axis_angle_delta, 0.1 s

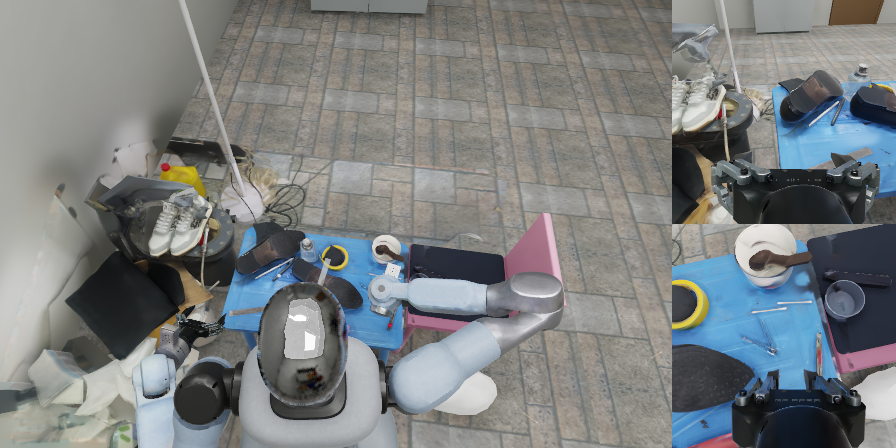R 335 -216 89, 28 -9 -96, -36 -93 -2, 33. L 292 334 139, 77 -21 -60, -26 -97 0, 103. Camera -138 -39 1348, 52 -2 -85, -2 -100 1

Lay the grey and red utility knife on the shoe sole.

right position: -1.0 -3.1 -0.8; rotation: 0.18 0.86 -0.48 0.6; gripper: 3.3
